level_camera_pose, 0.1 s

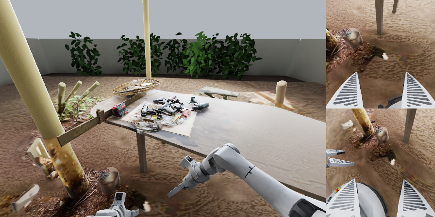R 77 735 453, -49 86 15, 67 26 69, 119. L -204 856 396, 0 86 51, 100 -1 1, 119. Base. Head 0 27. Camera 580, 0 45 89, 100 0 0
R519684363451586515567526569119 L449714349500586551600499501119 B500500500 E500500

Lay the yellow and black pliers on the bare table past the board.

R519683363451586514567527569119
